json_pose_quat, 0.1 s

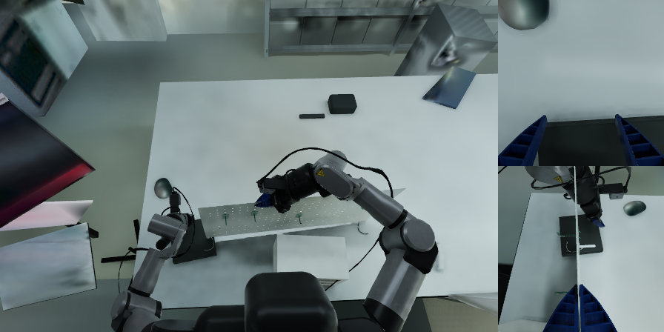R 406 -6 378, -7 70 -72, 100 8 -2, 1. L 470 321 69, 44 6 -89, 12 -99 0, 70. Camera 55 44 1303, 47 -2 -88, -3 -100 1
{"right": {"position": [0.406, -0.006, 0.378], "rotation": [0.282, -0.630, -0.679, -0.251], "gripper": 0.001}, "left": {"position": [0.470, 0.321, 0.069], "rotation": [0.014, -0.971, -0.060, -0.230], "gripper": 0.070}}

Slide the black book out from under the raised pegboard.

{"right": {"position": [0.407, -0.004, 0.388], "rotation": [0.284, -0.627, -0.677, -0.260], "gripper": 0.000}, "left": {"position": [0.473, 0.321, 0.066], "rotation": [0.015, -0.971, -0.066, -0.230], "gripper": 0.069}}
